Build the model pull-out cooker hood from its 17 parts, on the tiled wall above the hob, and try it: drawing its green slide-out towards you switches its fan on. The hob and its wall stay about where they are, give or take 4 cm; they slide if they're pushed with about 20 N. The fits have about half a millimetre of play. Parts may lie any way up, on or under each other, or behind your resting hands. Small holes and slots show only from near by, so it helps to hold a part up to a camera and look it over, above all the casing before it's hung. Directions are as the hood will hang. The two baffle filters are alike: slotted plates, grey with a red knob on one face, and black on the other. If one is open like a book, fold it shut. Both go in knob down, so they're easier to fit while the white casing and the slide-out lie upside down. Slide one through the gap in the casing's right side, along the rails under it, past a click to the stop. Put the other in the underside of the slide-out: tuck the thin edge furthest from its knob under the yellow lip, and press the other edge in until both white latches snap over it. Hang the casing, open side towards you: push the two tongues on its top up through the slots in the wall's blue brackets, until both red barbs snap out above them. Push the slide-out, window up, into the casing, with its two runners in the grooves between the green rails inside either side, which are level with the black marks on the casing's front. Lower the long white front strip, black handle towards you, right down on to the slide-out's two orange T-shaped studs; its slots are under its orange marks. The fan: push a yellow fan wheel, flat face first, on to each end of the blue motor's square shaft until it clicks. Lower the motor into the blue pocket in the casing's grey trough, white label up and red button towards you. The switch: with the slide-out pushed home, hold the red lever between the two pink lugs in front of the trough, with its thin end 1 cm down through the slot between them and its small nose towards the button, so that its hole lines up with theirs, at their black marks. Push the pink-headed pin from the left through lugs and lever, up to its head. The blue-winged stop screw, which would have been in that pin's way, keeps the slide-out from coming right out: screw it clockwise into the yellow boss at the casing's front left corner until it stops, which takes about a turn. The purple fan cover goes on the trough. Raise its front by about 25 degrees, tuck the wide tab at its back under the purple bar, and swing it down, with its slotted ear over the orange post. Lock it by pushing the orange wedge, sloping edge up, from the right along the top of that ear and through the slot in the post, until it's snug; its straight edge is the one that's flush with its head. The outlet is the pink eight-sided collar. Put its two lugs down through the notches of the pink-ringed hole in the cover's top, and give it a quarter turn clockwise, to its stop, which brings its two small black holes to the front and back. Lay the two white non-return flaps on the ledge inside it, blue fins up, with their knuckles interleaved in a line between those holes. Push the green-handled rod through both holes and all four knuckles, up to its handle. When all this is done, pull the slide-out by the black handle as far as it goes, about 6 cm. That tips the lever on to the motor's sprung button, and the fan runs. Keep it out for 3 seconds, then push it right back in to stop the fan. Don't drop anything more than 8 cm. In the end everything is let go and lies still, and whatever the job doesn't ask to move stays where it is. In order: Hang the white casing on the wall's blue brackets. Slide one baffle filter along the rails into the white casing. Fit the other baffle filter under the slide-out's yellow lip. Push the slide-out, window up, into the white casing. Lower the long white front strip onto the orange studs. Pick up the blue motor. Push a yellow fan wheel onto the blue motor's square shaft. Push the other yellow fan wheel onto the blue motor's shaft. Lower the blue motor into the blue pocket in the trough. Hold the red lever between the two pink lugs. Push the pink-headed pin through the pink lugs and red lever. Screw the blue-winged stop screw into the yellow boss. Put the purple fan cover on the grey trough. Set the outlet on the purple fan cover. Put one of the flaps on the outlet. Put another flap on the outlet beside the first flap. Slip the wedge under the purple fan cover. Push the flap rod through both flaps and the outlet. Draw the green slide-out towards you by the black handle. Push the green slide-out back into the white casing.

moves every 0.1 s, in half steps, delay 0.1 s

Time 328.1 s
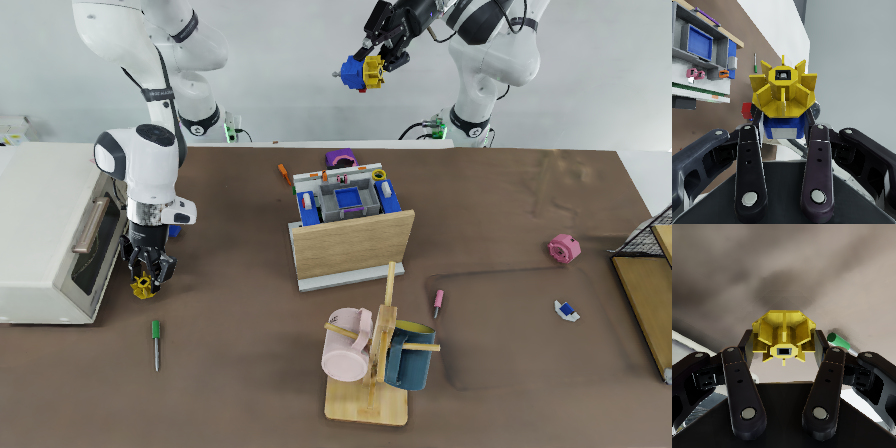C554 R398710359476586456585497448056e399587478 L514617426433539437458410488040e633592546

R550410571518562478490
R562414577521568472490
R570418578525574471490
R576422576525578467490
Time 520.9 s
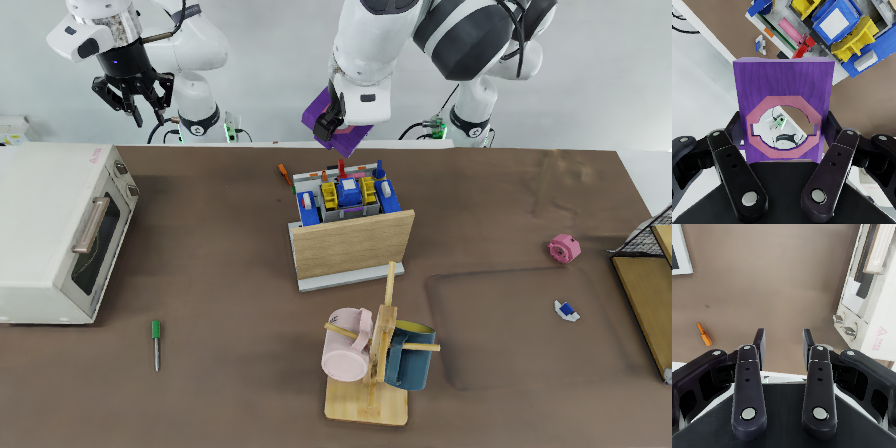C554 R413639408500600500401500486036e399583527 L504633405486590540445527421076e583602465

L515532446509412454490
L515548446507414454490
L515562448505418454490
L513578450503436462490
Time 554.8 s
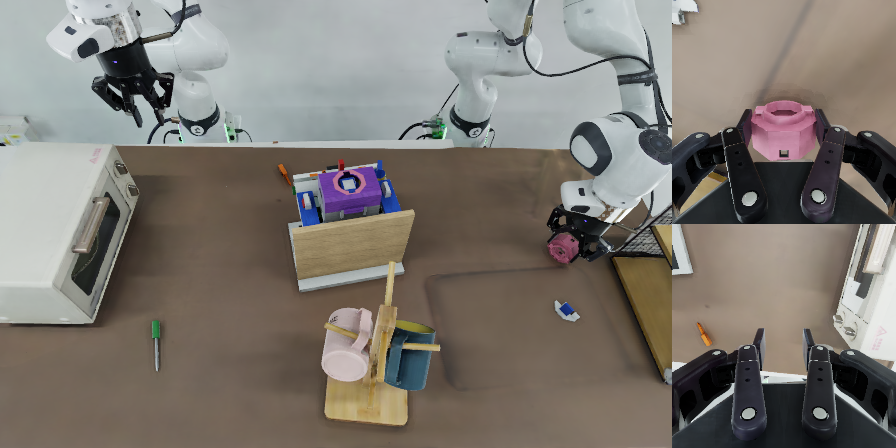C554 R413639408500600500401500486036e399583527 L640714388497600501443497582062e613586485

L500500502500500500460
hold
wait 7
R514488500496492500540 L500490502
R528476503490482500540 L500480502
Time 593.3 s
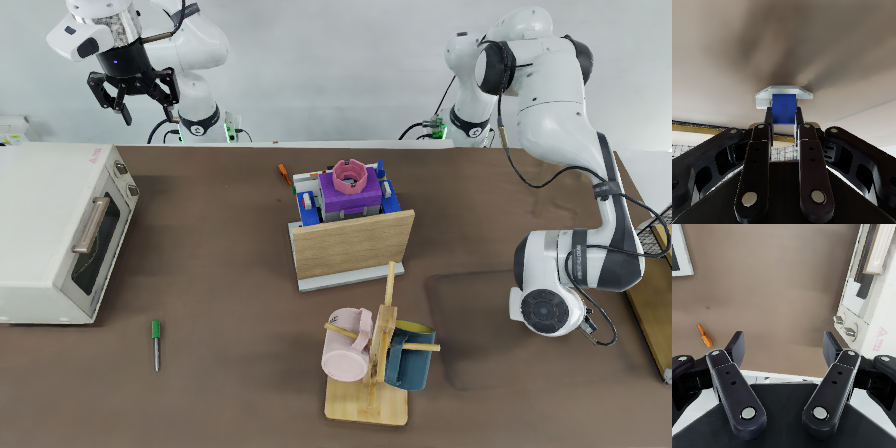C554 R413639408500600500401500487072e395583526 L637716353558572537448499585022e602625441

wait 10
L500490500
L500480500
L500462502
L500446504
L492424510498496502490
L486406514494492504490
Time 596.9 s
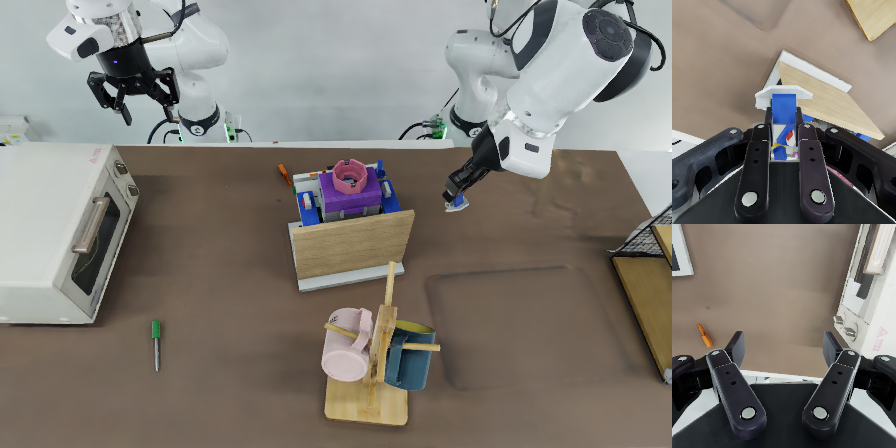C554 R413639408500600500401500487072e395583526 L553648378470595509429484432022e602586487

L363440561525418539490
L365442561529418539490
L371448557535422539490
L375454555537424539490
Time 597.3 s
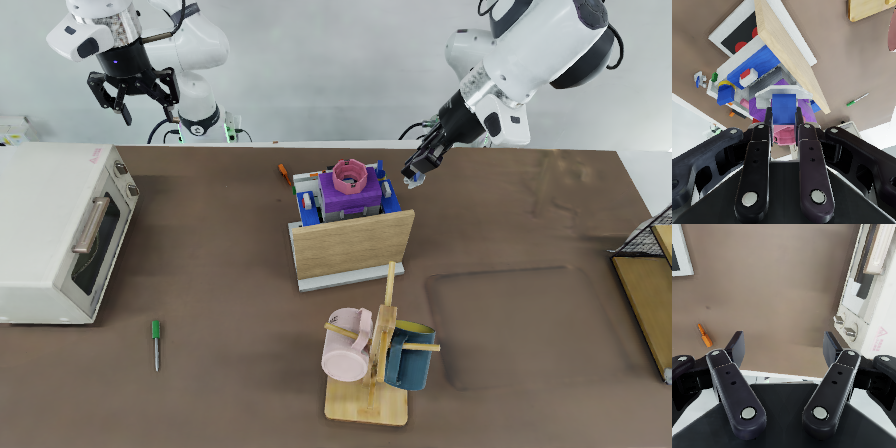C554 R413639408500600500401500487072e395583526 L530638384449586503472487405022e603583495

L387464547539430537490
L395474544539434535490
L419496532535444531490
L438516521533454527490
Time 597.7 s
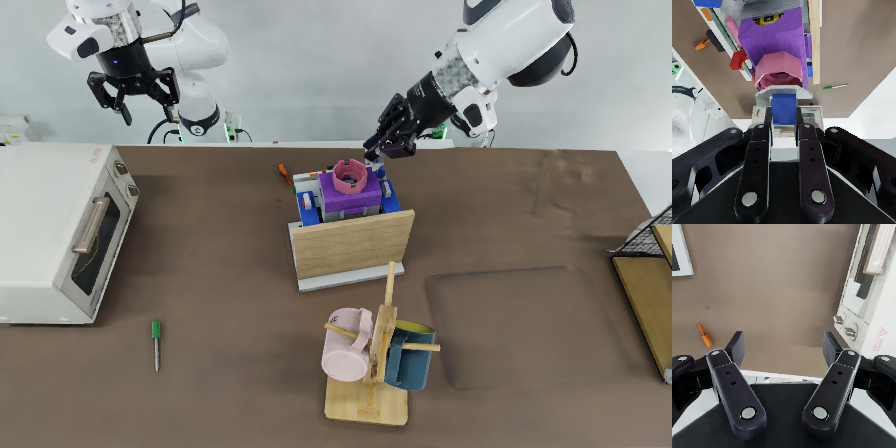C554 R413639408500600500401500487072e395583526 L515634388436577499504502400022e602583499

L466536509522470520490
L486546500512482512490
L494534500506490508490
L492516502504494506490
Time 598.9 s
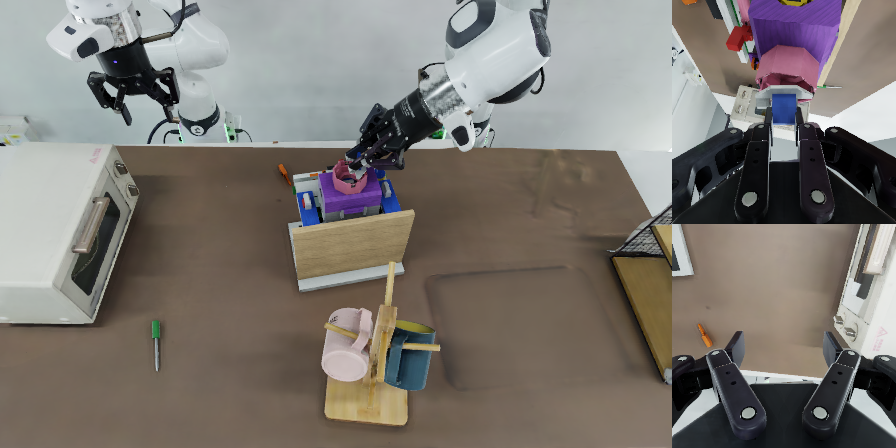C554 R413639408500600500401500487072e395583526 L509641389429571497520516403022e602583500

hold
hold
hold
L502504500
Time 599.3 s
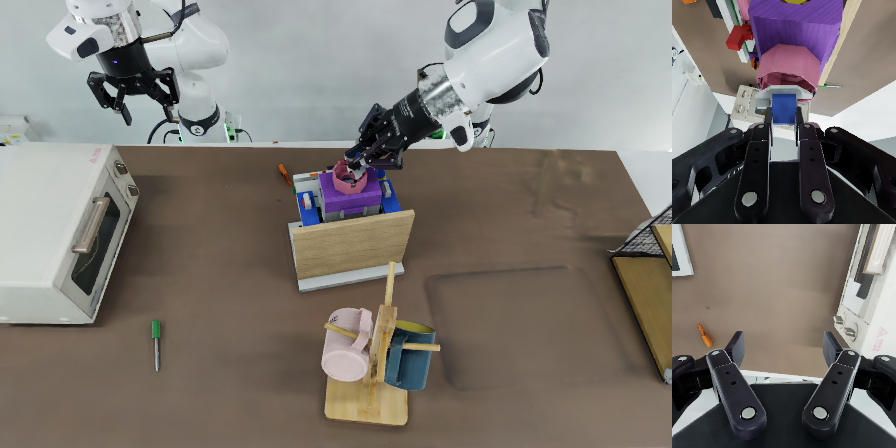C554 R413639408500600500401500487072e395583526 L509641389429570497519515403022e602583500

L502508500
L502512500500500502490
L500514502
L500514500
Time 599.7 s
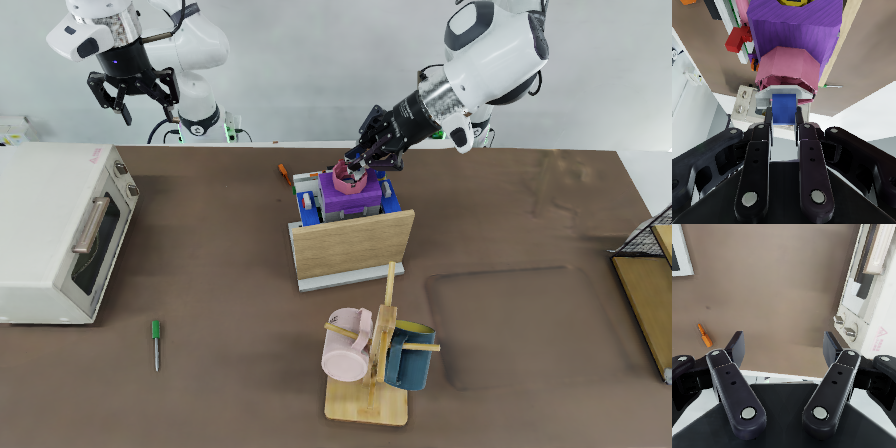C554 R413639408500600500401500487072e395583526 L509642389429570497519515403022e602583500

L500514500
L502510498
L502508494
L502506492
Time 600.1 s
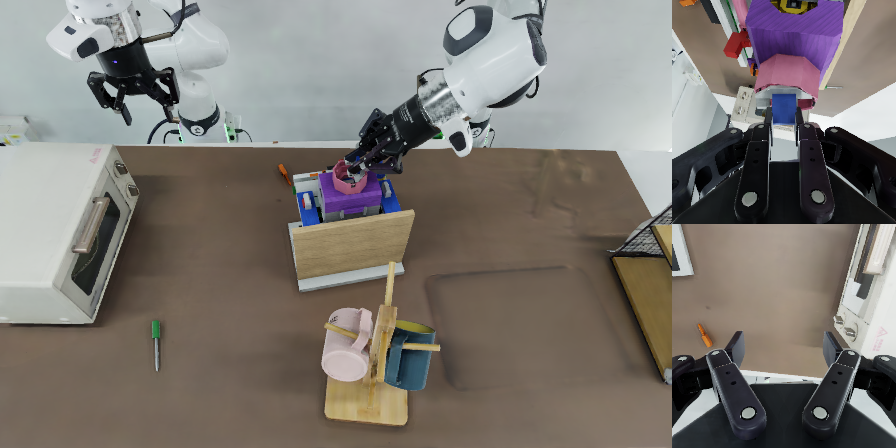C554 R413639408500600500401500487072e395583526 L509643389429570497519515403022e602583500

L502506488
L502506490498500500490
L500508492494500500490
L500510494492500500490
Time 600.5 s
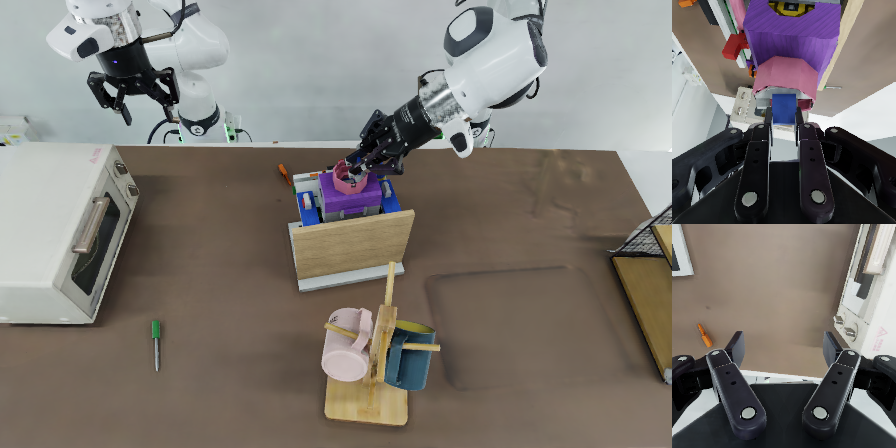C554 R413639408500600500401500487072e395583526 L510644388428570496519514403022e602583500

L500510498490500498490
L502508500490498498490
L504506502488498498490
L506504506486498498490
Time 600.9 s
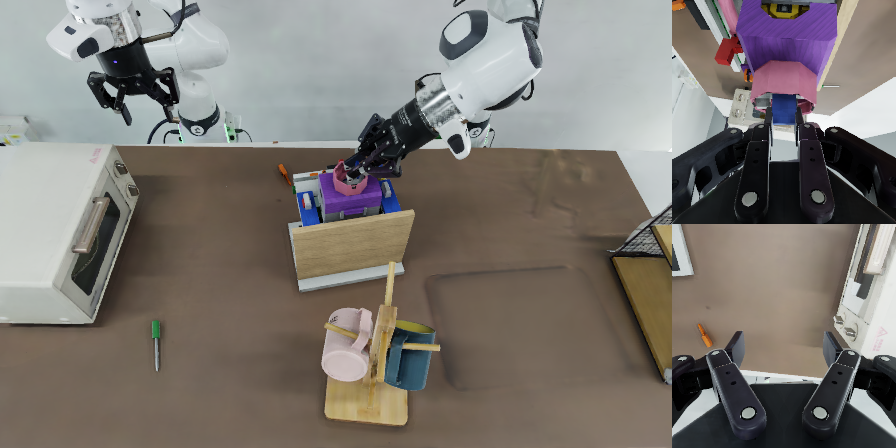C554 R413639408500600500401500487072e395583526 L509645388429570494519510402022e602582501

L508506508484498498490
L508506508486498498490
L508506508490498498490
L508508510492500496490
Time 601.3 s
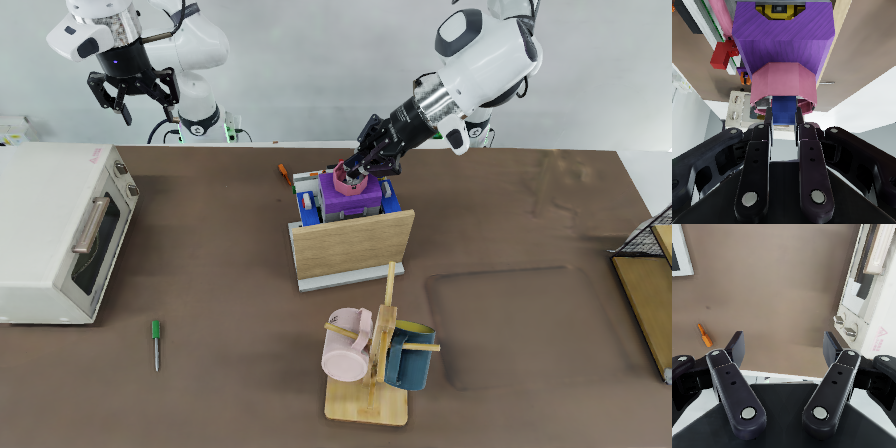C554 R413639408500600500401500487072e395583526 L509646388429570489519504402022e602582503

L508510508492500496490
L508510508494500496490
L508508508
L510508506
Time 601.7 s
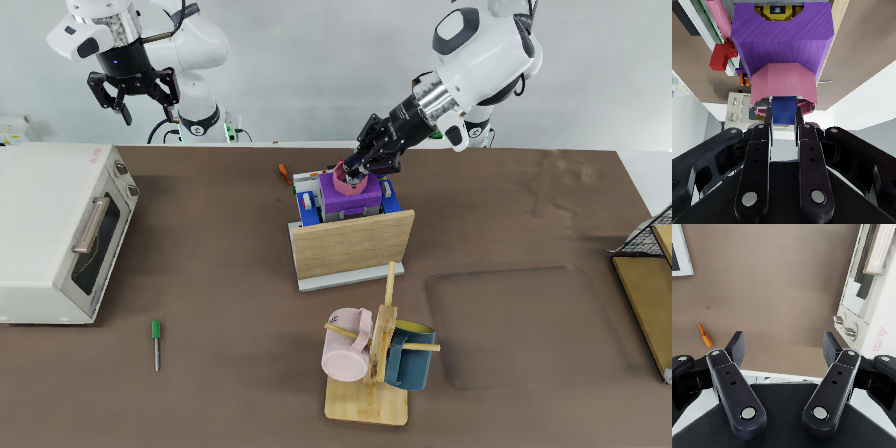C554 R413639408500600500401500487072e395583526 L509646388430570487519501402022e602582504

L508508506
L508508506
L508508506
L508508506
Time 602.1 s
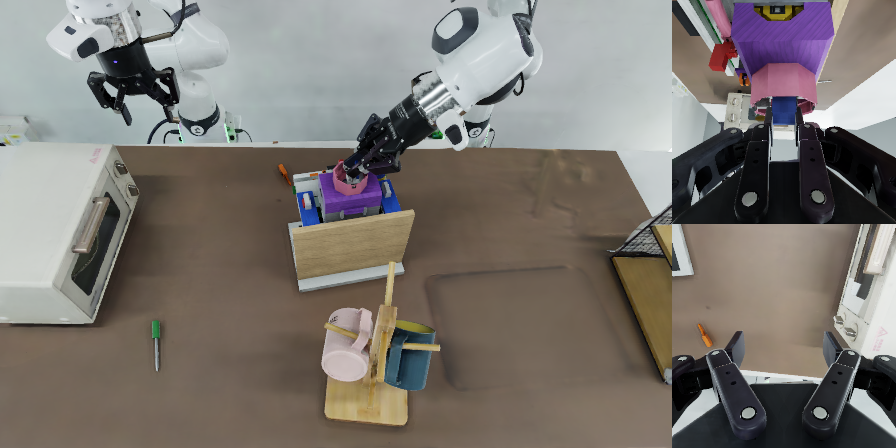C554 R413639408500600500401500487072e395583526 L509646388430570486519500402022e602582505

L508508506
L508508504
L506508504
L504508504
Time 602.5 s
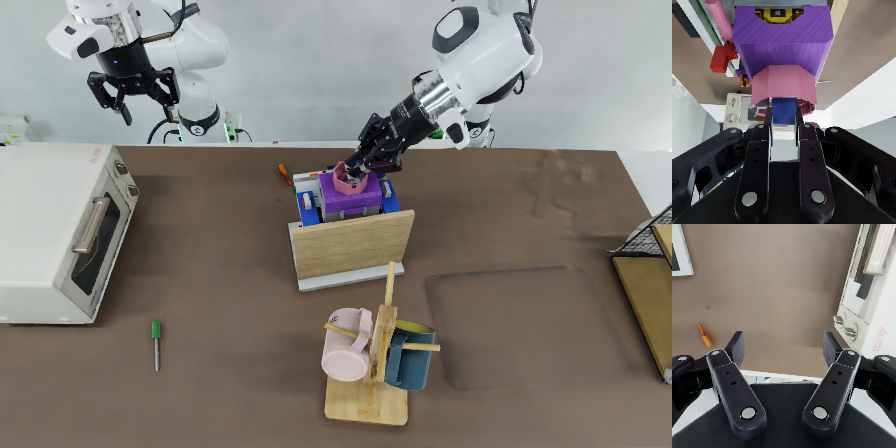C554 R413639408500600500401500487072e395583526 L509646389430570485520499402022e603582505

L502508504
L502508504
L502508504
L502508504
L502508504
L502508504
L502508504
L502508504
L502508504
L502504502500500500490
L500500500
L500500500500500500514
L500500500500500500507
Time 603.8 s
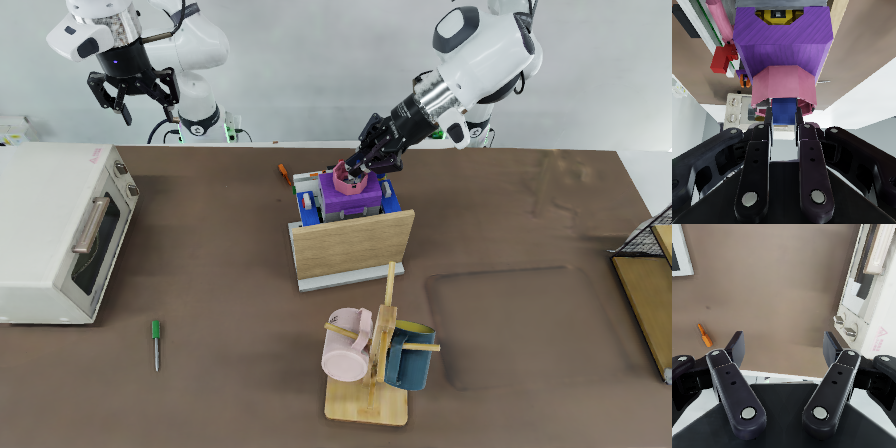C554 R413639408500600500401500487072e395583526 L510646389430570485520499402022e603582506

L500500500500500500507
L498496498
L494486496
L494484496
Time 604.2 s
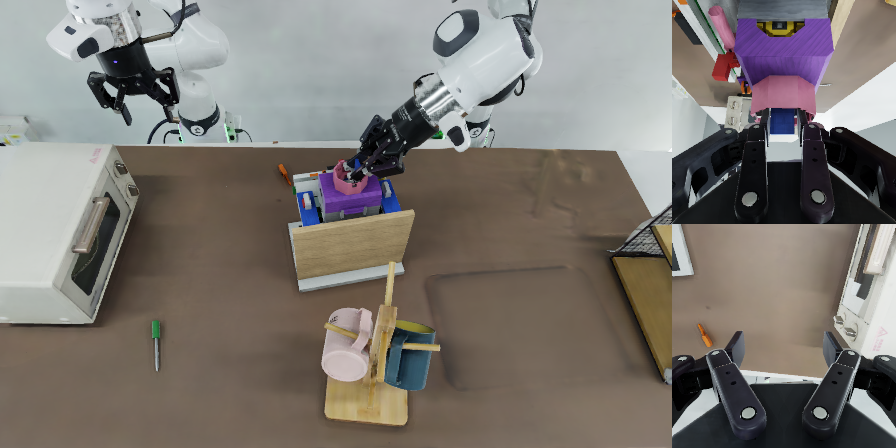C554 R413639408500600500401500487072e395583526 L510648389430570486520500402028e603582506

L494484496
L494484496
L494486496
L494490498
L496494498
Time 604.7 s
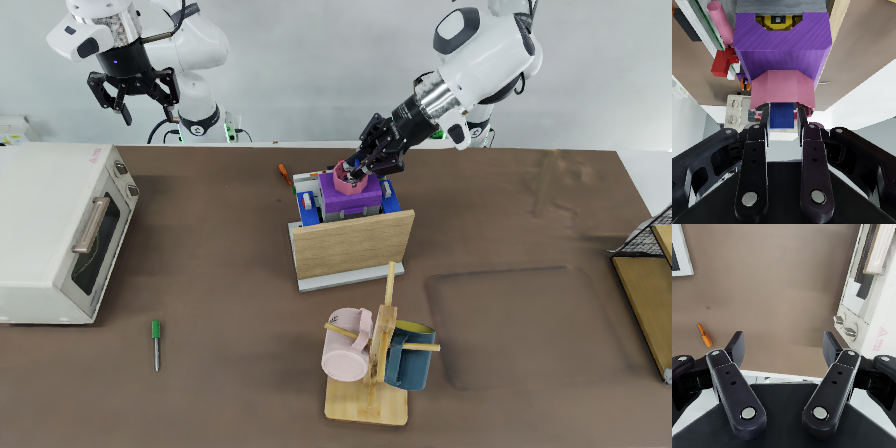C554 R413639408500600500401500487072e395583526 L510646389430570485520499402028e603582506

hold
hold
hold
hold
R514506508502488502478 L506494502
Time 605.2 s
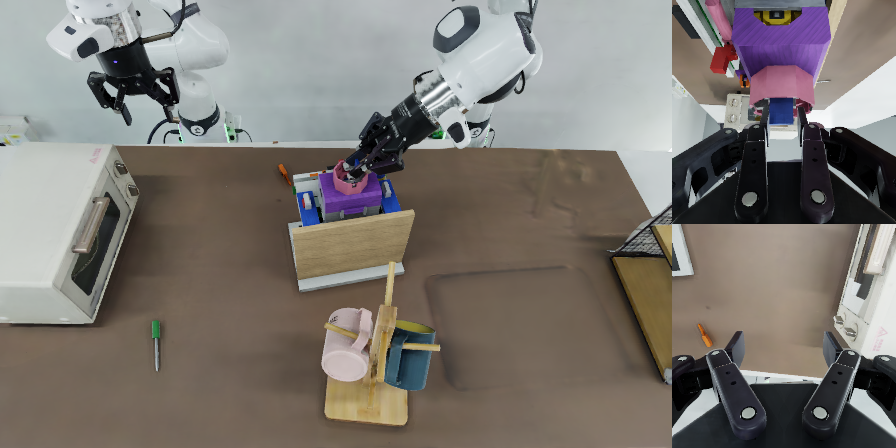C554 R413639408500600500401500487072e395583526 L510646389430570485520499402028e603582506

R528512515502478506478 L514486502
R551524527504462510479 L526476505
R567536538504452516495 L538466509
R587548550504440520500 L558452515500502498500
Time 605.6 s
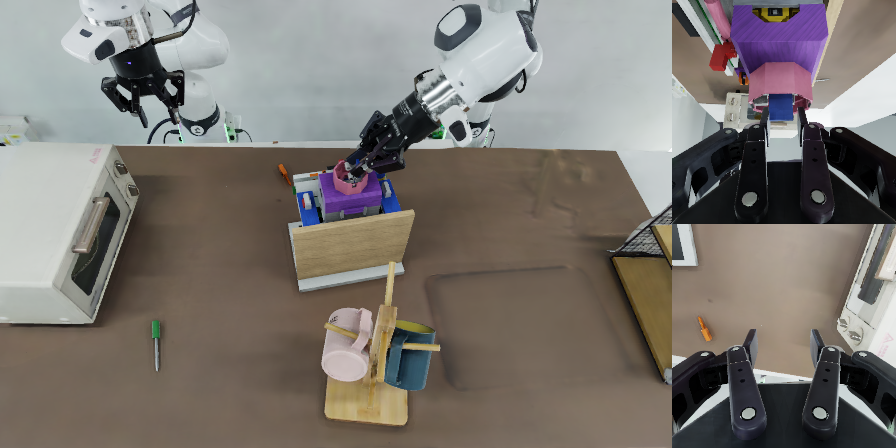C554 R419640410499600501403499476050e394583526 L510644388429569484520498402028e604582507

R601554556503432522500 L576442520500506496500
R609560561503428524500 L599446526496518490500
R611564559503424524500 L617456531492530484500
R611566557503424524500 L635472533487544478500
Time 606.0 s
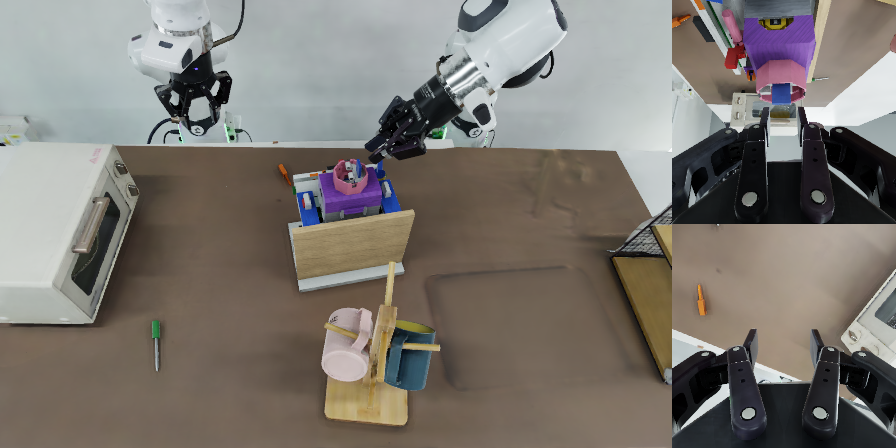C554 R436648419489599502416492446049e395583527 L520637391431571487515496401028e606581511

R613566555503424524500 L647486533483556474500
R613568549505424524500 L653500534479562470500
R617572545507424524500 L655506534479568470500
R619574541507424524500 L653512534477570467500
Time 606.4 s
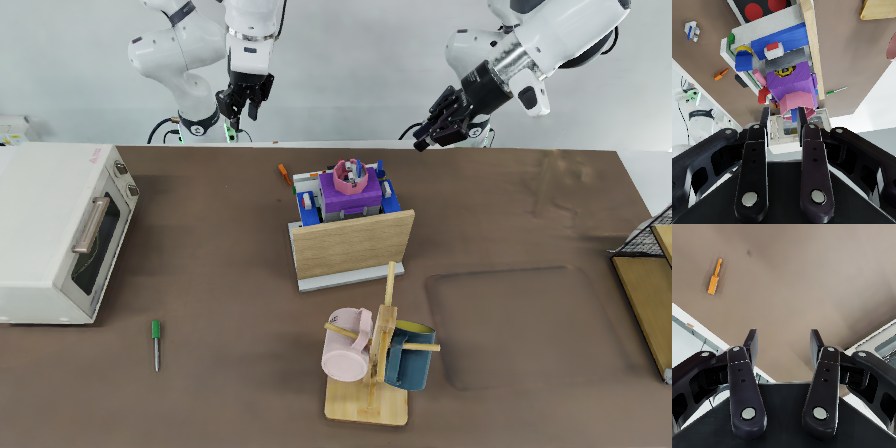C554 R454657430478598497444485419049e395583527 L542634396439579498487487402028e610581514

R623578537509424524500 L651514535479572468500
R625578537509422524500 L651516535477572467500
R627578537509422524500 L651518535477574467500
R631576537509424524500 L651520535477574465500
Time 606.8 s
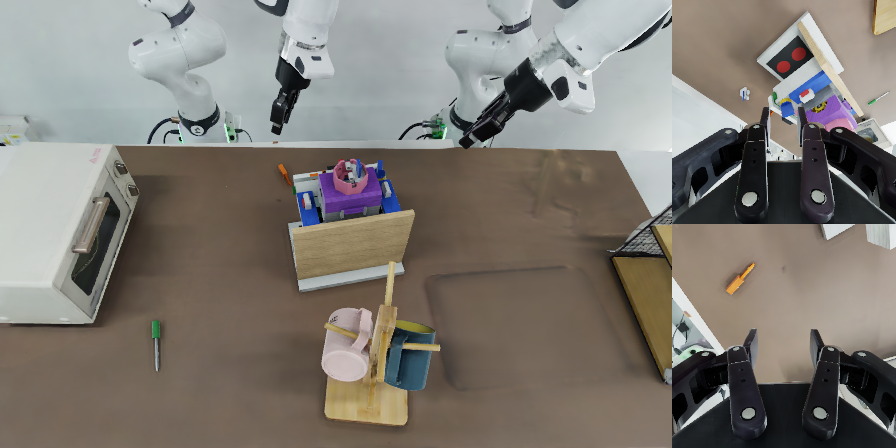C554 R472668439470595489481482403049e400582521 L566637400455589507450482415028e611581514

R635576537509424524500 L651520539479576466500
R637580535511424524500 L645520541479574468500
R639584535513424524500 L639520541481572470500
R635586533513426524500 L625524543483566472500
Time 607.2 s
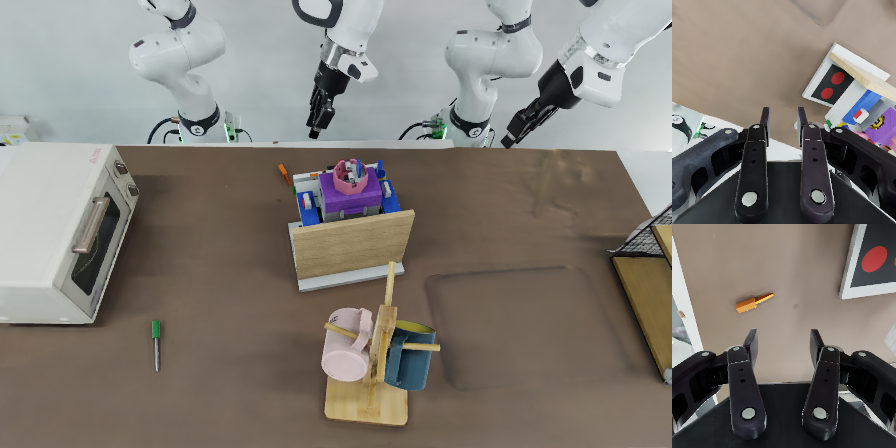C554 R490678448465591477521484404049e409582512 L589640403476597508420485442028e613581517

R633590531513428524500 L613526545483560474500
R619588525513434522500 L595524540485554478500
R610588521514438520500 L581524534484548480500
R586586508512448516500 L563520527486540484500
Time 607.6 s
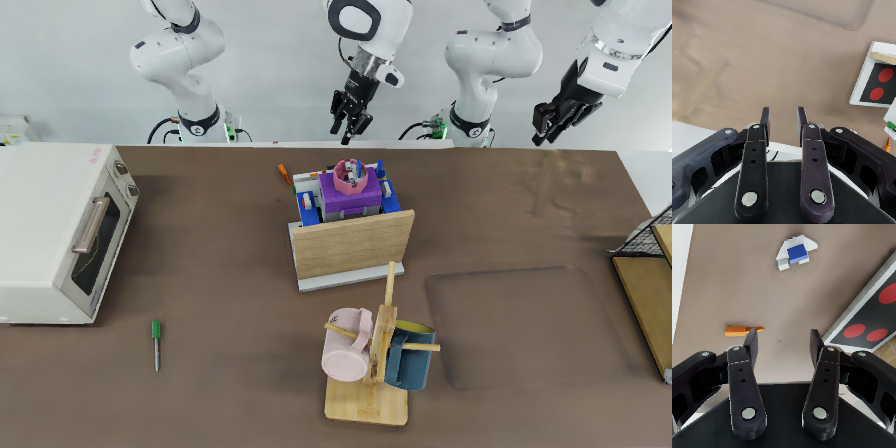C554 R506690454464588467555491417049e421585501 L606643407492600505405494469028e615582522

R568582498512454514500 L549520523488536486500
R538574487510470510500 L532514519490524492500
R518566478508482506500 L520512514494516494500
R510544480506490504500 L512508510496510498500
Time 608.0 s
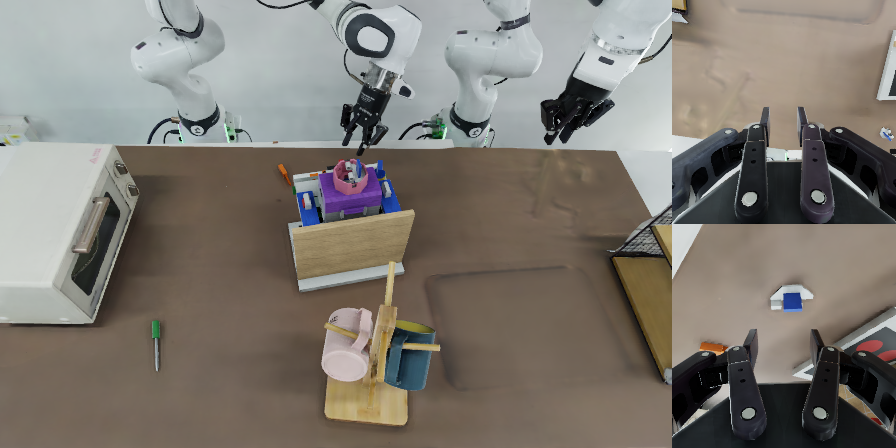C554 R514702455466586463571498430049e430589493 L612644409499600501401499483028e616583528

R508526482504494502500 L510508508498506498500
R506514484504496502500 L510506506498506498500
R506510486 L510506506498506498500
R506508486 L508504506
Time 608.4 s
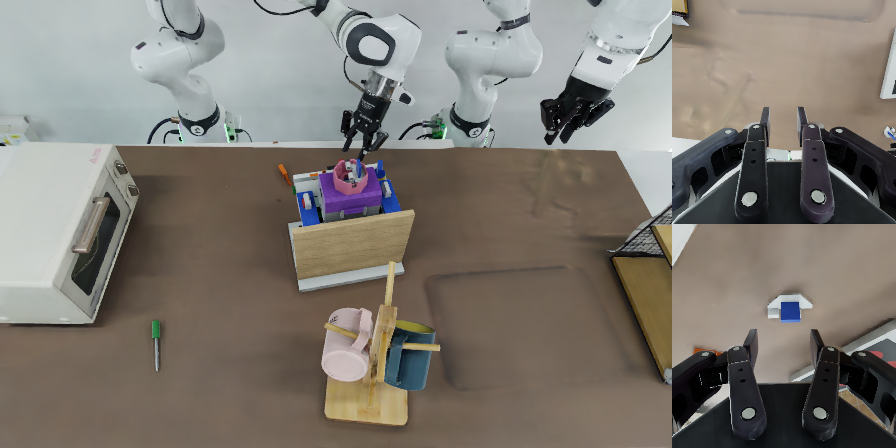C554 R514705455466586463573499431049e432590491 L613645410499600501401499485028e616583529

R506508486 L506502506
R508508488 L504500506
R508508492
R508508496
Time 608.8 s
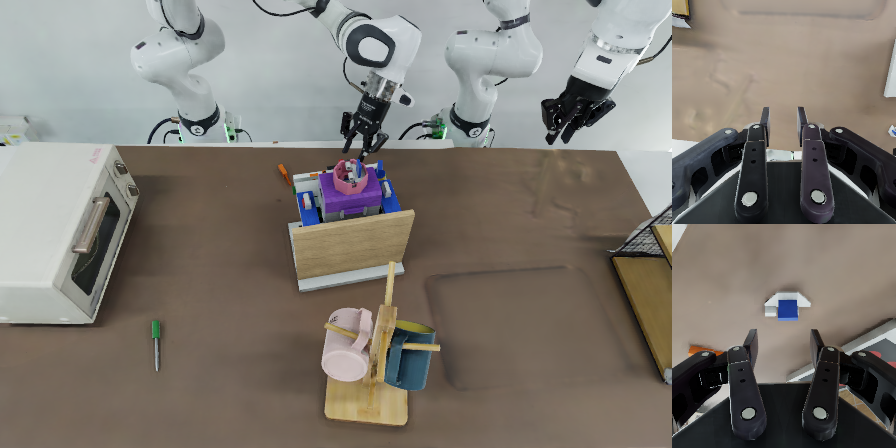C554 R514705453466586463574500432049e432590490 L614645410500600500401500487028e616583530

R506504502
R504502504
R502498504
R498496502
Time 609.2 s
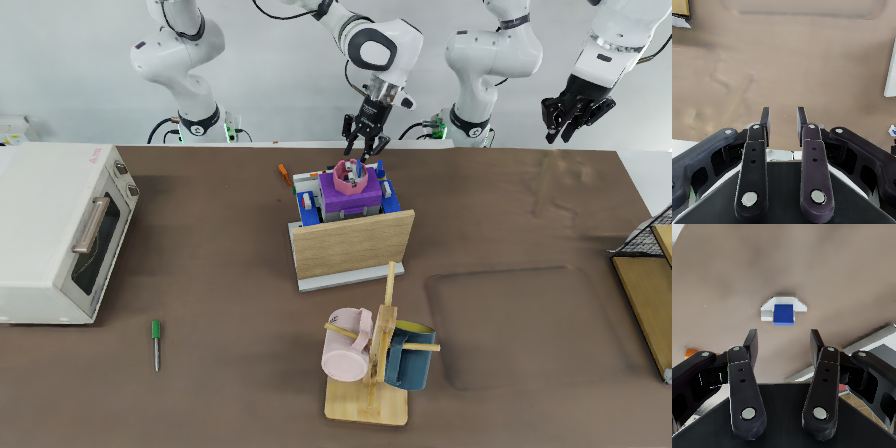C554 R515707453466587464574501433049e433591489 L614645411499600500401499487028e617584530

R496496500
R496496500
R496496498
R496496500
R496496500
R496496500
R496496500
R490510494
R484522488
R480532486
R480540486
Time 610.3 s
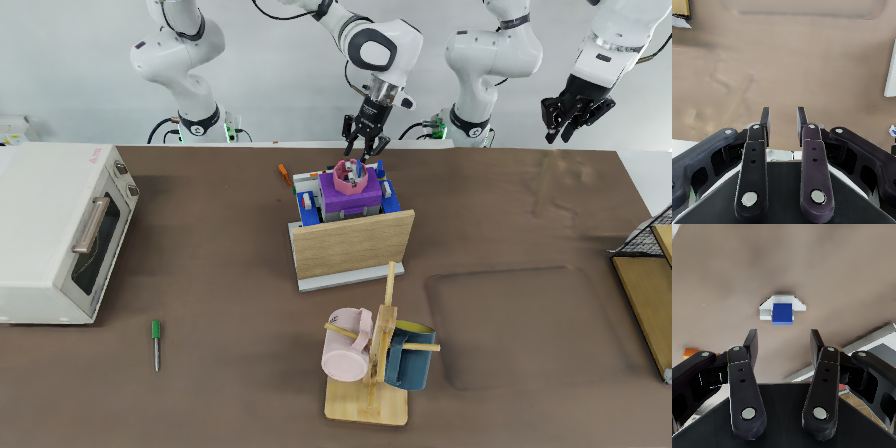C554 R514707452466587464574501433049e433591489 L614645411500600500401500487028e616584530

R486544490
R490546490
R494544492
R494540494
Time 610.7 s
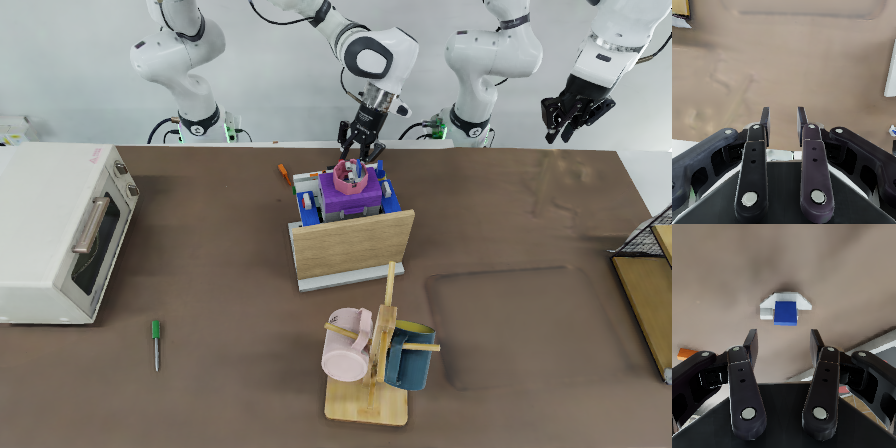C554 R512711450465586463574502433049e433591487 L614645411500600500401500487028e616584530

R498532496
R500526498
R502520500
R502518502
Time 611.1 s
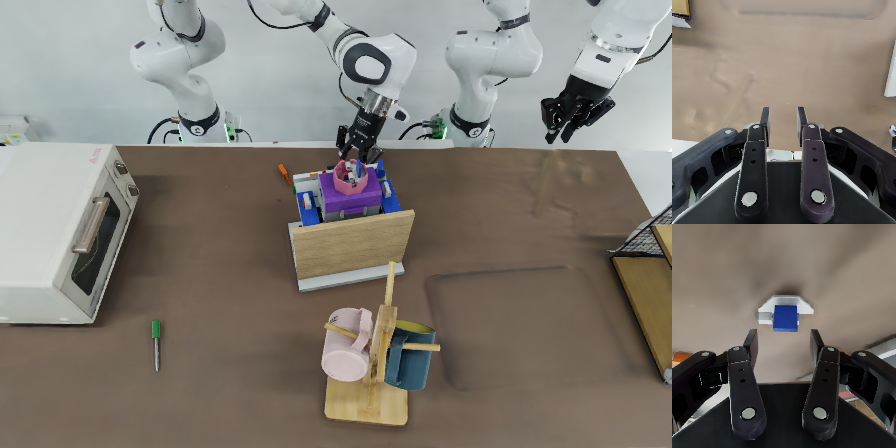C554 R511713449464586464574502433049e433592486 L614646411500600500401500487028e616583530

R502516502
R502516502
R502514500
R500510500
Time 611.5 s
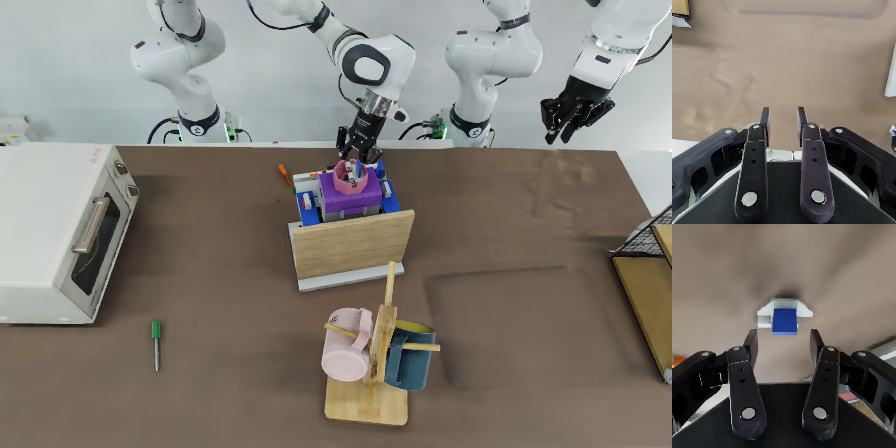C554 R511714449465587464574501433049e433592486 L614646411500600500401500487028e616583530

R502506500
hold
hold
hold
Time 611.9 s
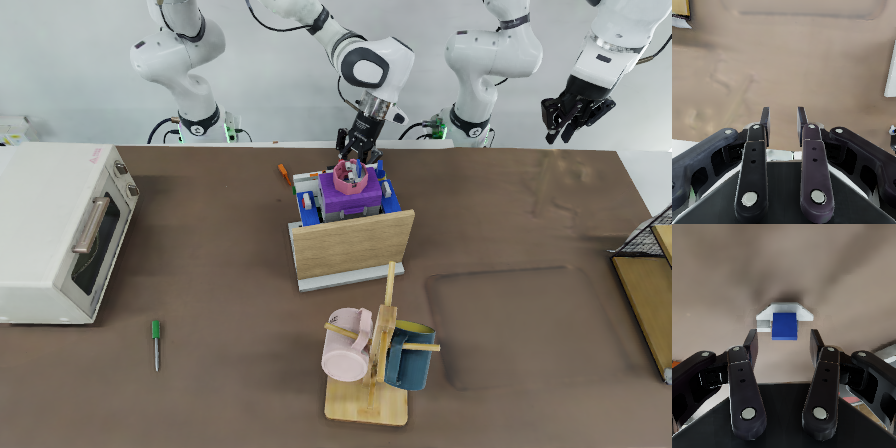C554 R511715449466587464574501432049e433592486 L614645410500600500401500487028e616583530

hold
hold
hold
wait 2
R500498500498500500460
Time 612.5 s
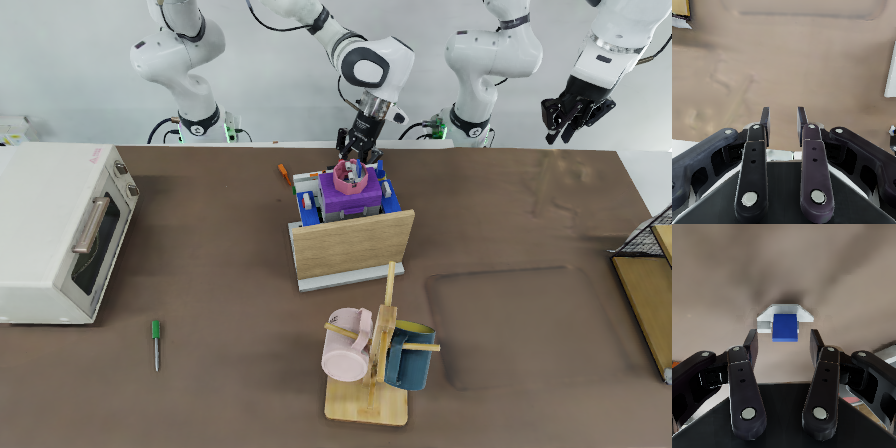C554 R511716449466587464574501432049e434592486 L614645410500600500401500487028e616583530

R500498500498500500460
R500498500500500500460
R500498500500500500468
R498498500500500500478
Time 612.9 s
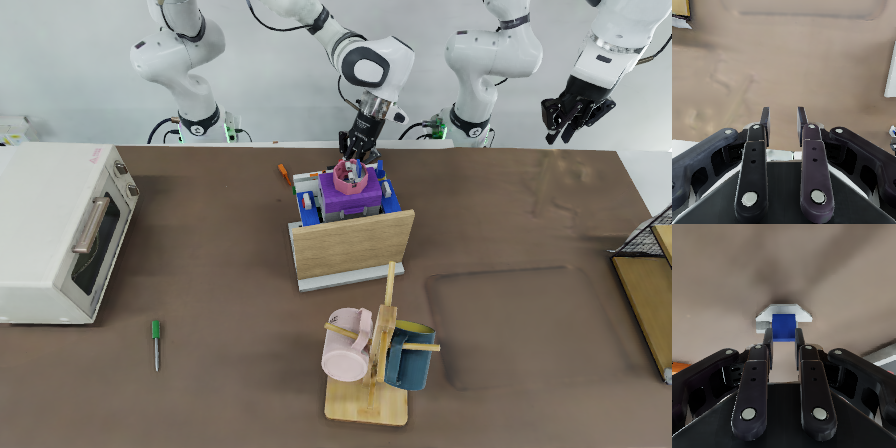C554 R511715449466587463574500433022e434592486 L614645410500600500401500487028e616583530

R498498500500500500478
R498498500500500500478
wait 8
R498488500
R500476500
R500460500
R498446502
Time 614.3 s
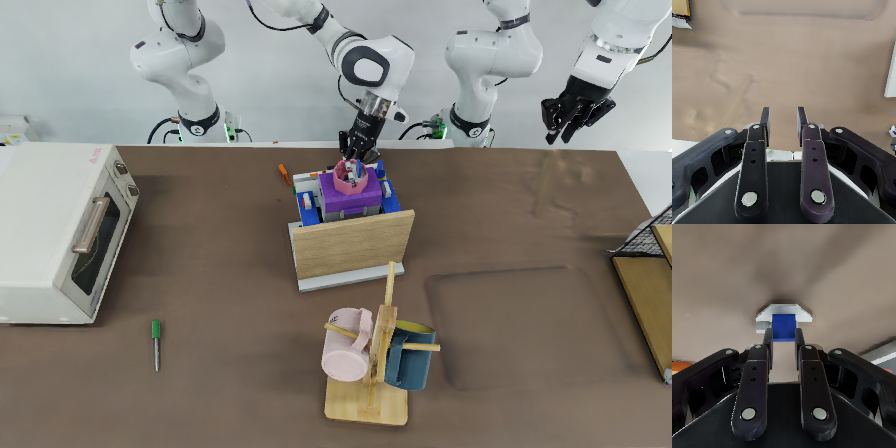C554 R512714449467587463574499432022e433592487 L614645410500600500401500487028e616583530

R496426504502508498490
R492410506504516498490
R490400498502538490490
R488398488502558484490
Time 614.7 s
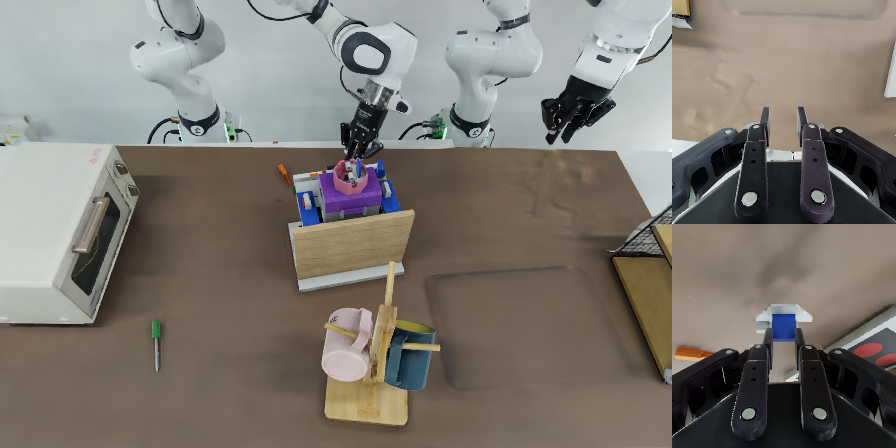C554 R512705447467586462570495429022e430589490 L614645410500600500401500487028e616583530

R488404480501574478490
R489412474501584474490
R489420472501590474490
R491424472501592474490
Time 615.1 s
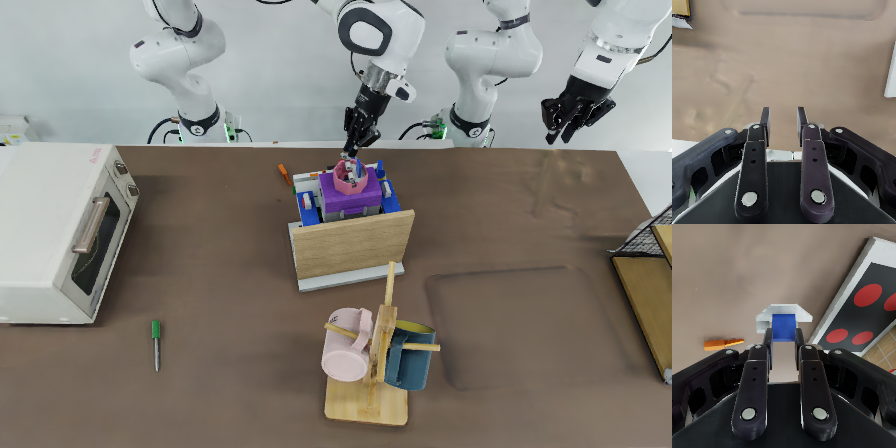C554 R511688442466590473534485407022e425587493 L614645410500600500401500487028e616583530

R493426472501592476490
R495426472503592476490
R495428474503592478490
R495428472505592478490
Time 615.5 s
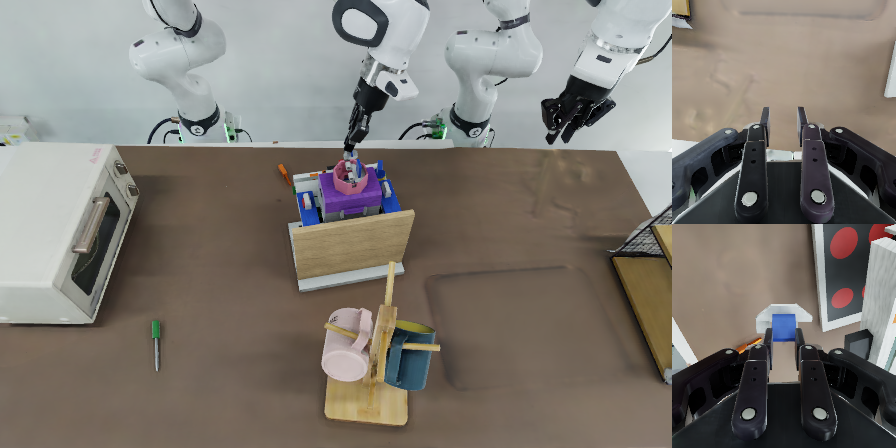C554 R510678436468593484492480402022e423586492 L614645410500600500401500487028e616583530

R497430472504594480490
R499430472506594480490
R499430472506594480490
R501432470508592480490
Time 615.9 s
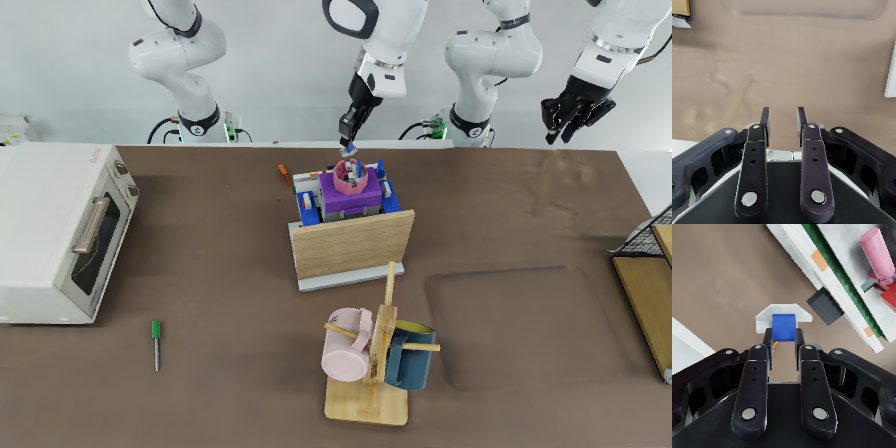C554 R508667429474596496446482418022e422586490 L614645410500600500401500487028e616583530

R501434470510592482490
R503434468512592482490
R505434468512592482490
R507436466514592482490
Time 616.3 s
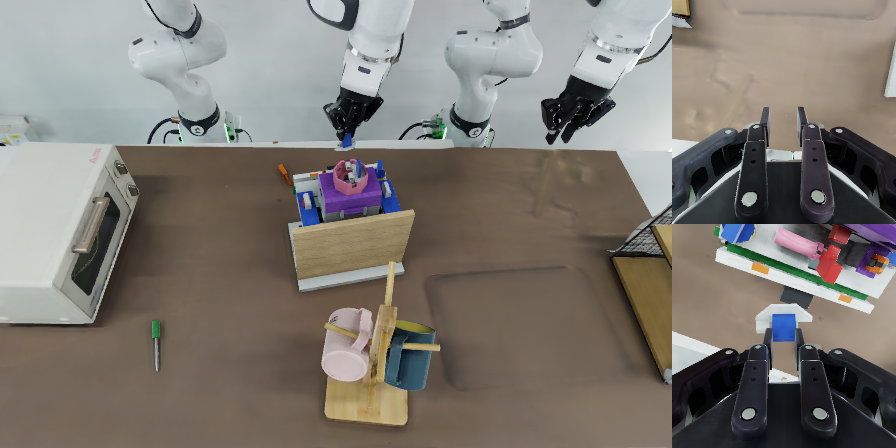C554 R507657423484599506413488453022e420586488 L614645410500600500401500487028e616583530

R507438464516592484490
R509440462520592484490
R509440458522592485490
R513442456524592485490
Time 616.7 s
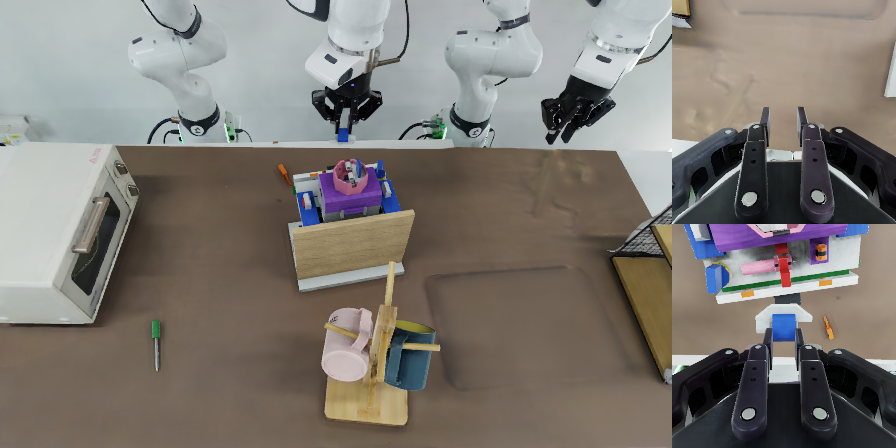C554 R505647416497599513400497499022e419587486 L614645410500600500401500487028e616583530

R513444454526590485490
R515444452526590485490
R515444450530588485490
R513444450530588483490
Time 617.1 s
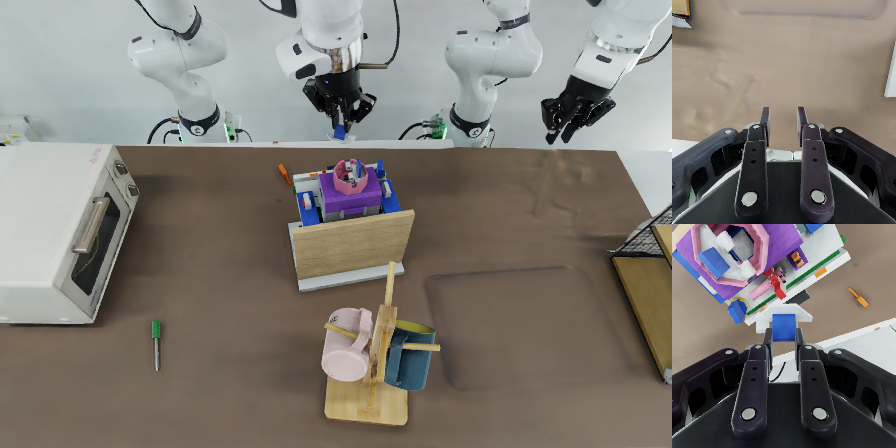C554 R505638408512598519411502546022e417587483 L614645410500600500401500487028e616583530

R513448448534586483490
R513450446534586483490
R515458440536586483490
R517466436538584481490
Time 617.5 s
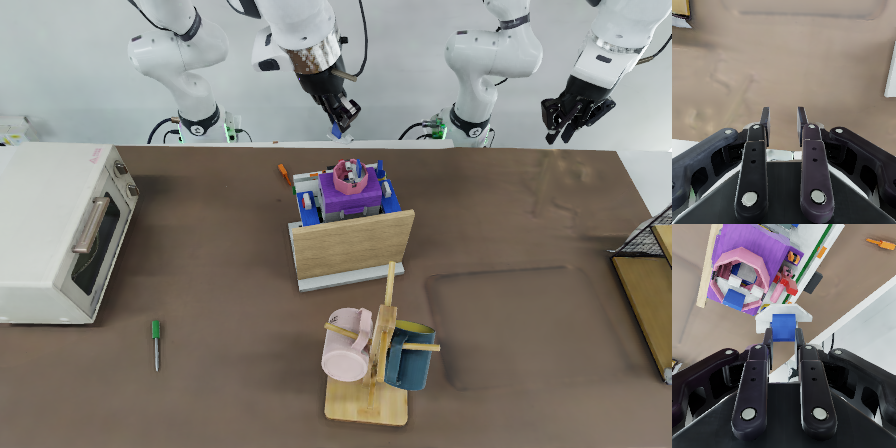C554 R504629399530593522446497584022e415588479 L614645410500600500401500487028e616583530

R521492438534572481490
R521514440530560483490
R523538453522538487490
R525556467516522490490
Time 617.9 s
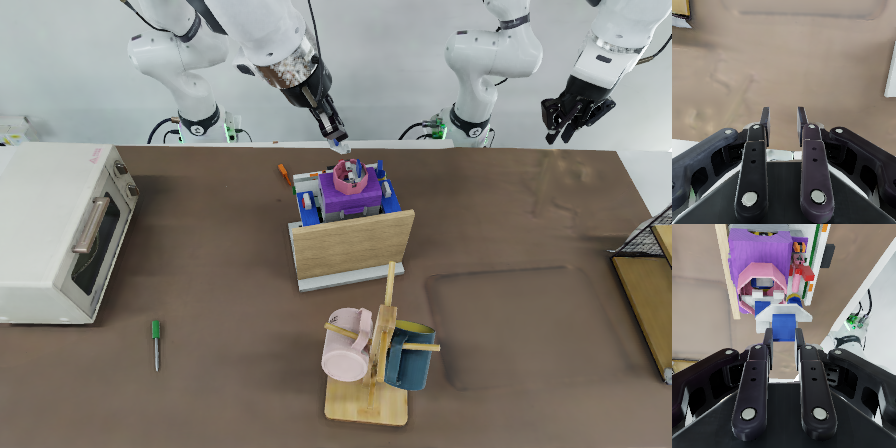C554 R504628391542588521474489596022e414589477 L614645410500600500401500487028e616583530

R522544483510510490490
R520526494508506492490
R518508500506504492490
R516498502504502492490
